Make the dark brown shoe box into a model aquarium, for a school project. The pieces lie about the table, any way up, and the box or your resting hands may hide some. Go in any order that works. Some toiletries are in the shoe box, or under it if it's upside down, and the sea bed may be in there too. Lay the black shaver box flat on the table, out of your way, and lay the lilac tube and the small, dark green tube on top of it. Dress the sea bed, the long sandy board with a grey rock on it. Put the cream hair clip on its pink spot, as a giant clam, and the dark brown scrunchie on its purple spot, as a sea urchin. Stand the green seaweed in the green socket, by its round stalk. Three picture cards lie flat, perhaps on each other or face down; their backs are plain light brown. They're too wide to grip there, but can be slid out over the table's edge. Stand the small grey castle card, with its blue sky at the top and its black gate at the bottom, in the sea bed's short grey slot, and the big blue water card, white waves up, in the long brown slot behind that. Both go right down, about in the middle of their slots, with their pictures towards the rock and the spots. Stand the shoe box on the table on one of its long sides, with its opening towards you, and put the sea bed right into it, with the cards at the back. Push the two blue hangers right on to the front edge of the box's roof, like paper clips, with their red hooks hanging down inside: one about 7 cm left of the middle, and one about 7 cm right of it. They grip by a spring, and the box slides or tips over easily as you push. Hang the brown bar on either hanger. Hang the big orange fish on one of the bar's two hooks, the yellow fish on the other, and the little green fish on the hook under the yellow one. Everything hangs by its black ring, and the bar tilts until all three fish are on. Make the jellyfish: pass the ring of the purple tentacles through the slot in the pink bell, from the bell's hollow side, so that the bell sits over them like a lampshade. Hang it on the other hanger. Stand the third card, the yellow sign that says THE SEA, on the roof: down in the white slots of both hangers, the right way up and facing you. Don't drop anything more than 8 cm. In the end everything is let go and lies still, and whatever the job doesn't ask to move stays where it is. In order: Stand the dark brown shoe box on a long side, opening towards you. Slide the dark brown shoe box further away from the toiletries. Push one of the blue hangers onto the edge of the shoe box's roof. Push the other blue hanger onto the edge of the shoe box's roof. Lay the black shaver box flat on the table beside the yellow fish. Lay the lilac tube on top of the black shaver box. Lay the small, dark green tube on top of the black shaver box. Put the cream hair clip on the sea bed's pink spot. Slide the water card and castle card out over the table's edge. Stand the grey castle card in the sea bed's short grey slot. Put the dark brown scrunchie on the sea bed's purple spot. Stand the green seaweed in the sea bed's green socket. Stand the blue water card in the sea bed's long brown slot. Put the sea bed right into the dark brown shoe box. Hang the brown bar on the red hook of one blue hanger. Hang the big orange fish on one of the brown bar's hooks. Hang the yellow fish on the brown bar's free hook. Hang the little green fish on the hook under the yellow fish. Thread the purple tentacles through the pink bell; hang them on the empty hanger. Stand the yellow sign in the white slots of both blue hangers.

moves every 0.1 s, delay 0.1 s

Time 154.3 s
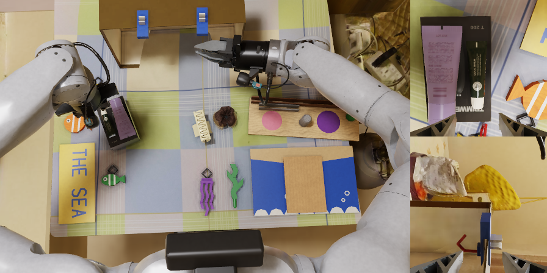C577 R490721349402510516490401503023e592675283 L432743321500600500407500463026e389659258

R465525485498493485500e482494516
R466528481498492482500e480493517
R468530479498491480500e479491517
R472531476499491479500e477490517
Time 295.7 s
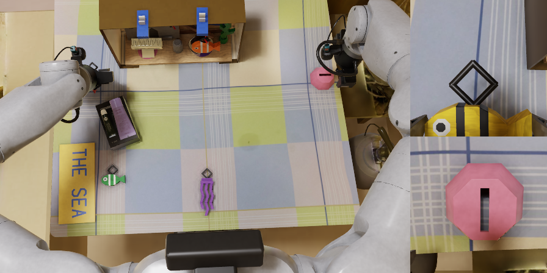C577 R586766354500600500499500600081e586656292 L425760348498589545600499507062e392663262

L526489496518500500490
L529490495518501501490
L531490496518501501490
L534491496517501500490
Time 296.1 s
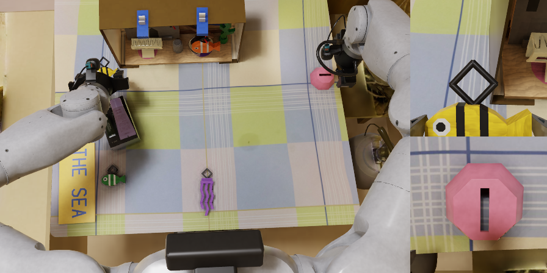C577 R586766354500600500499500600081e586656292 L435754350495572569600499508062e390666259

L536490497518501500490
L537490498518501500490
L538492498517501500490
L538491500518501501490
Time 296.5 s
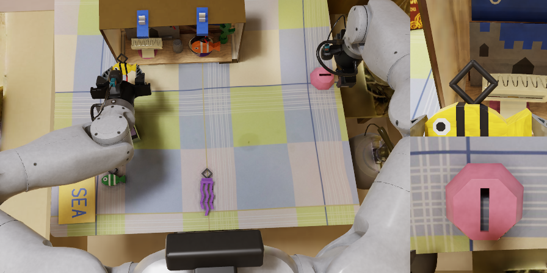C577 R586766354500600500499500600081e586656292 L448748351494549587600499507062e395672263

L524497499510501501490
L523497500509500500490
L527489505516499500490
L524496501510501500490
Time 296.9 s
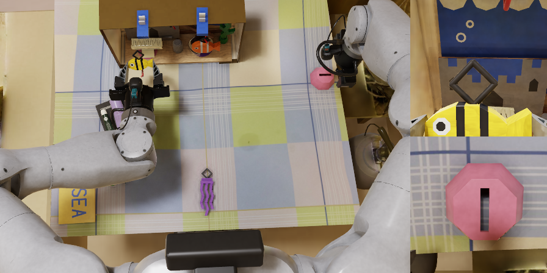C577 R586766354500600500499500600081e586656292 L459744352493530595600499508062e402679269

L522497503510501501490
L526488508517500501490
L522495504511500500490
L518497505509500500490
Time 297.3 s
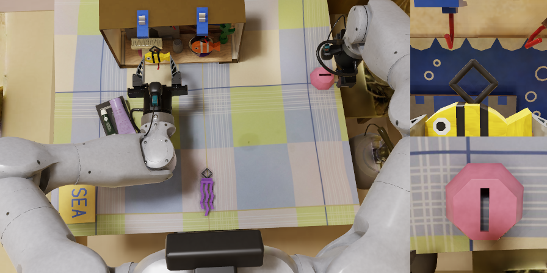C577 R586766354500600500499500600081e586656292 L469740354494511599600499506062e411686274

L517492509512500501490e518524496
L519493509511500500490e518526492
L508499504506499500490
L506498505505499500490
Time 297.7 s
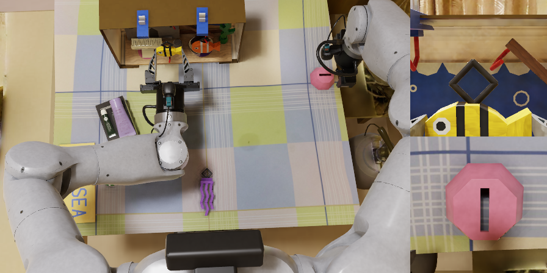C577 R586766354500600500499500600081e586656292 L476737358494496600600500506062e418694273

L506495507506499500490
L507495507506499500490e509517490
L506496506505500500490e506518487
L502500504503499499490
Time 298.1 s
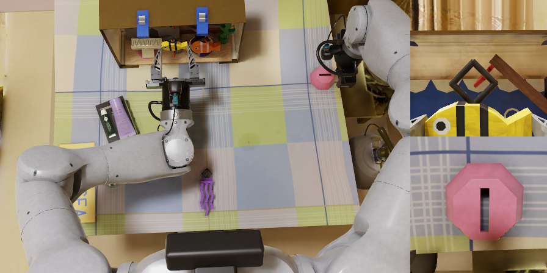C577 R586766354500600500499500600081e586656292 L479735360494487599600500506062e422698272

L503498505504499500490
L505497505504499500490
L504497505504499500490e507513491
L503497503503500500490e503513487
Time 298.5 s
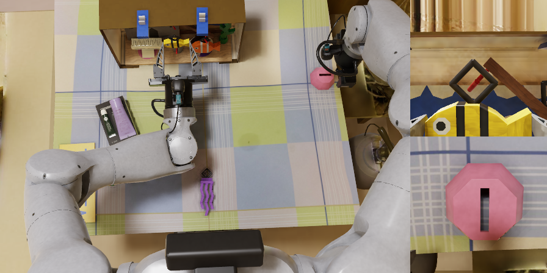C577 R586766354500600500499500600081e586656292 L481734362494482598600500506062e425701271

L498502500
hold
hold
hold
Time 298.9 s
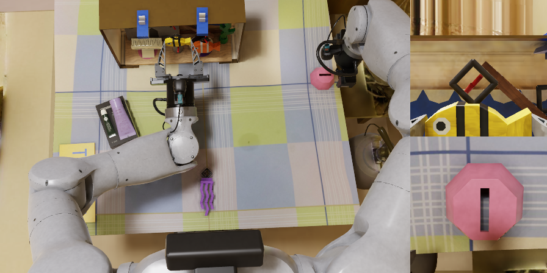C577 R586766354500600500499500600081e586656292 L481734362494481598600499506062e426704268

L498502504499499501490
L498505507
L499503510
L500500512
L499499512e505506496
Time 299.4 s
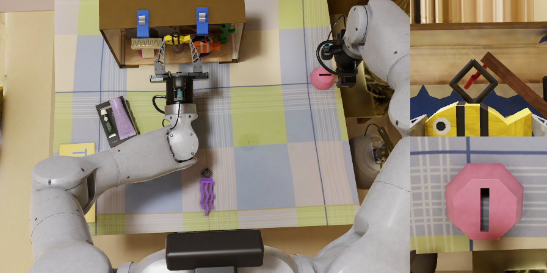C577 R586766354500600500499500600081e586656292 L480736365493482598600501507062e427705268

L498501511e505507495
L494506509
L495506509
L497509506
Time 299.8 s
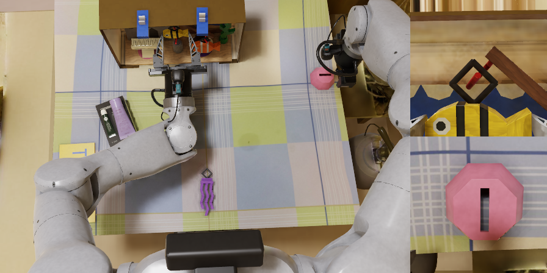C577 R586766354500600500499500600081e586656292 L479737369493482598600500507062e429706268

L499512504
L502514502
L503513500
L503511499
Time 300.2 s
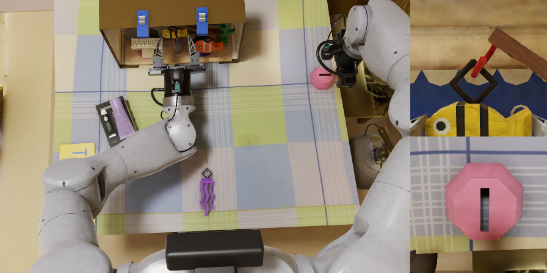C577 R586766354500600500499500600081e586656292 L479741371493481598600500508062e432707268

L502507499
L503506500
L503506500
L503507499
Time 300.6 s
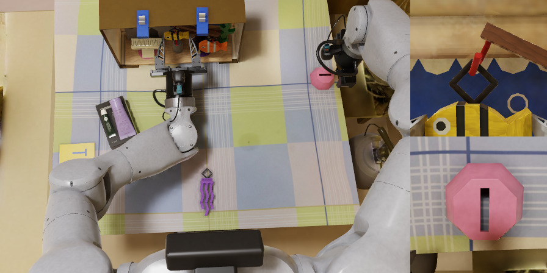C577 R586766354500600500499500600081e586656292 L479744371493481598600500508062e435708268

L504508499
L504507499
L502504499
Le501504496
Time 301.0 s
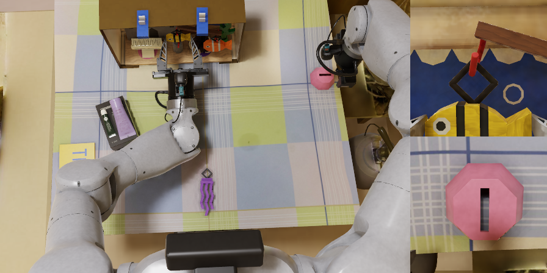C577 R586766354500600500499500600081e586656292 L480746371493481598600500508062e437709268

Le501503496
hold
hold
hold
